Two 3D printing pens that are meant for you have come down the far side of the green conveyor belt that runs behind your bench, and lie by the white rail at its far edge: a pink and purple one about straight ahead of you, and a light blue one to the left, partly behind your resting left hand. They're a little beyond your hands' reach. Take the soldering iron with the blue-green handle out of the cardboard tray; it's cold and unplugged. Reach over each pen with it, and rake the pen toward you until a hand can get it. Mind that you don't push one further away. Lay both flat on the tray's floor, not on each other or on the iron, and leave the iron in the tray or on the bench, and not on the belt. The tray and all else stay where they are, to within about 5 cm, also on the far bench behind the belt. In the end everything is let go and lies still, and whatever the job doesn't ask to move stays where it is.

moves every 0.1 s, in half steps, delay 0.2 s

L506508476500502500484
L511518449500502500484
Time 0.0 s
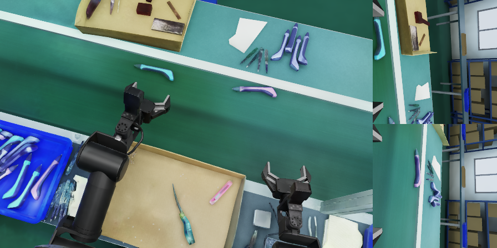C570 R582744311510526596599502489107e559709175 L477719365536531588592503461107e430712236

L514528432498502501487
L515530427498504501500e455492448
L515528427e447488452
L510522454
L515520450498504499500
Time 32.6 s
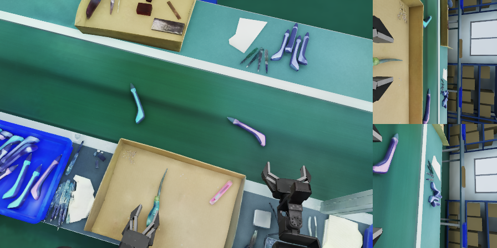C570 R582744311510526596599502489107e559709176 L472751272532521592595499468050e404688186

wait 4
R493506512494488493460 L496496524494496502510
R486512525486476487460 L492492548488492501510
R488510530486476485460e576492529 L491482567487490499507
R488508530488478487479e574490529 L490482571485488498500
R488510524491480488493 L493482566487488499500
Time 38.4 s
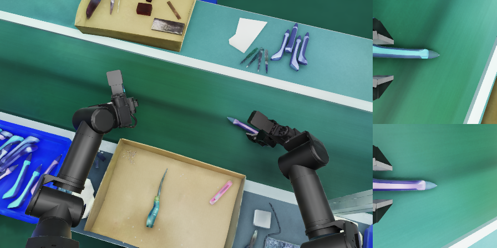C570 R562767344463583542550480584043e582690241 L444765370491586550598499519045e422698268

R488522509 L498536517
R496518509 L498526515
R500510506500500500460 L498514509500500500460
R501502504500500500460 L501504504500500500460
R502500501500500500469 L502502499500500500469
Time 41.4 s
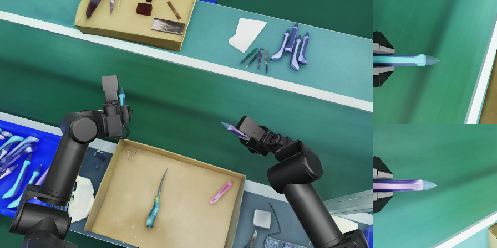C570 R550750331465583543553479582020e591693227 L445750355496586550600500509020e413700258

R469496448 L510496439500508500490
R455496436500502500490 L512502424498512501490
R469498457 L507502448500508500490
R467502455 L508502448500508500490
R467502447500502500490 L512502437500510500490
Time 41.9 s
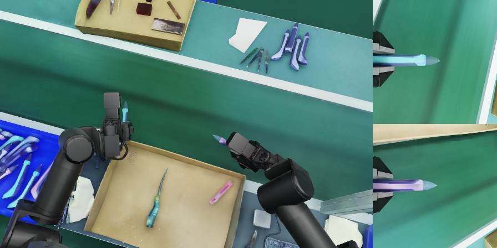C570 R542748319466583544554479582020e592697219 L448749341500586550600500501020e408702246

R453502436 L515504425498510501490
R467502455 L508504448498506501490
R469504455500502500490 L508504448500508500490
R467504447 L512502437500510500490
R450504433 L514506423500512500490
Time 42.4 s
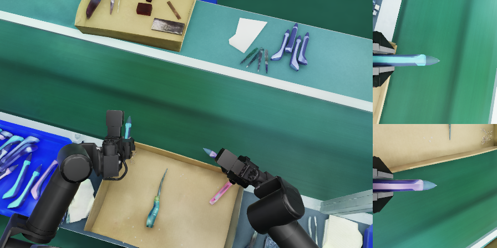C570 R534748307467583545555479581020e590700212 L451749327503586550600500493020e404702236

R464502454 L508504448500508500490
R465508456499500502490 L507510448498506501490e494496456
R465512447500504500490 L511512441500508500490e492492448
R453514434 L517518425499512498490
R464510454 L510512445499508498490
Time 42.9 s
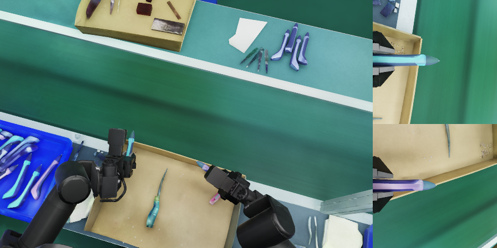C570 R527749295468583546557478579020e588702205 L453750313507586550599501485020e400700225

R467514455 L510516445498508501490
R465518449501502502490 L512520439500510500490
R453524434 L517528425498512499490
R467518455 L510520445498508501490
R470526458498502501490 L510528452498506501490
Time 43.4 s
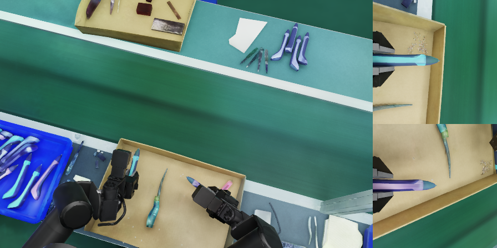C570 R518753282468583546558478579020e584705196 L456754298512586550597500477020e396696214

R470536458e470508452 L511540449500508500490
R463542448 L513544442496508499490
R476548467 L508546462496504499490
R491550490 L503548487
R499544498 L500544494
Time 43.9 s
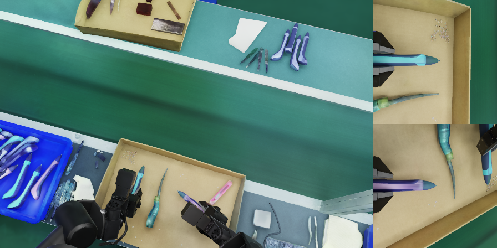C570 R511760272469583546559479578020e578707186 L459762287514586548596500471020e393691207

R499534498 L503532497
R498518499500500500522 L504516499500500500524
R500508500500500500522 L502506499500500500524
R499500502501500502520 L502500501502500499520
R498500501500500500506 L502500501502500499506
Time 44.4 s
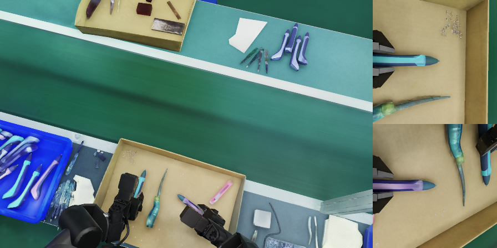C570 R511768271469583546559479578028e577707184 L459769286514587548596500471029e394692207

hold
hold
hold
hold
R501476502 L500478500
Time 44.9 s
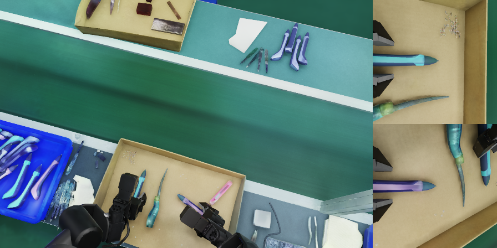C570 R511768271468583546559479578041e577707184 L459769286514586548596500471042e394692207

R502452499 L498452501
R508420500502500501539 L490422509500500500538
R516406498501500502539 L483406513500500500538
R525398499502500501528 L473398524502500501528e492492500
R533396499502500501510 L466398528502500501510e493496506
R536396496 L463396533
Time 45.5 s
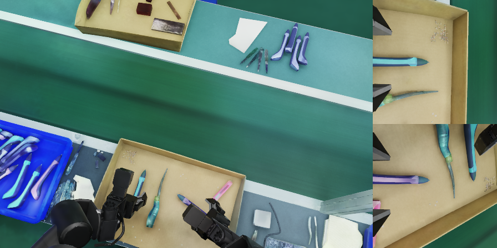C570 R514753270469583545559480578074e580706187 L457754286515587547596499471074e391689207

R530414502 L463394537
R519436501 L476434527
R504474491 L488476518505500503500
R494496487
R496504493
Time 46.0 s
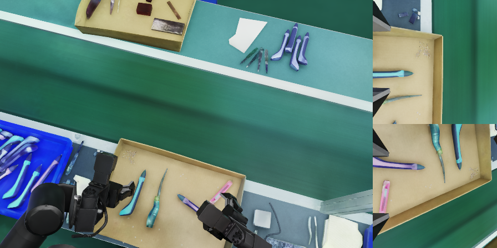C570 R522732271469582547560478577079e584705192 L451733292515587548596500471080e388688211

R499502496
hold
hold
hold
hold
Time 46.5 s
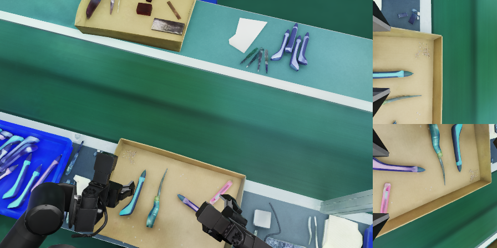C570 R521732270468583546559479578079e582706191 L451733292515587548596500471080e388688211

hold
hold
hold
hold
hold
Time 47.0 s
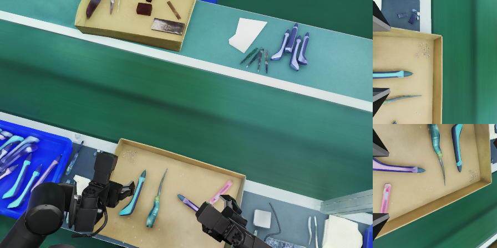C570 R521732270468583546559479578079e582706191 L451733292515587548596500471080e388688212

hold
hold
hold
hold
hold
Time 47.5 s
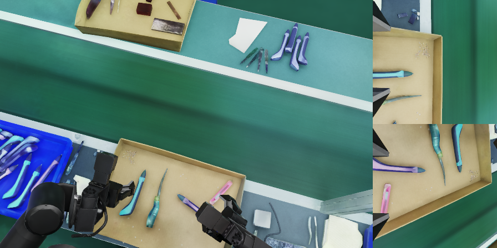C570 R521732270468583546559479578079e582706191 L451733292514587548596500471080e388688212

done
